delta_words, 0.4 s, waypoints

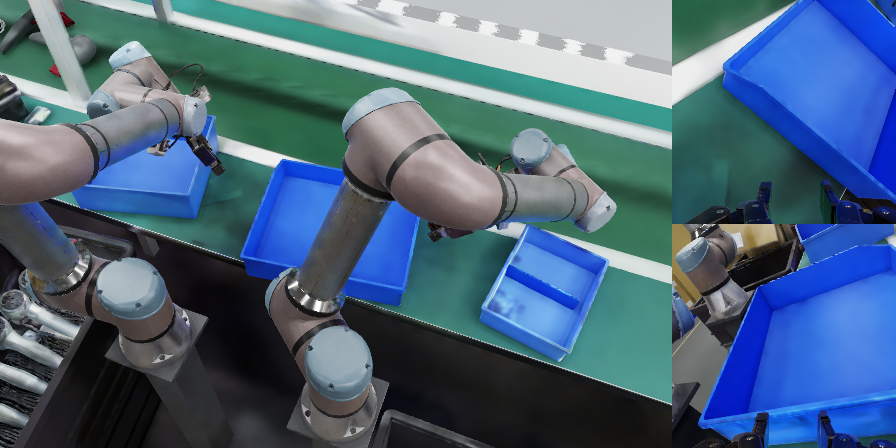R 219 1097 791, -81 57 -16, 12 42 90, 39. L -274 1055 944, 48 85 -22, 31 -41 -86, 40. Camera 1215, 0 80 59, 100 0 0

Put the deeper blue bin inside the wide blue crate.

R right 0 close 1 L left 140 down 16 away 85 tipnear 1 ccw 25 tipleft 16 close 1
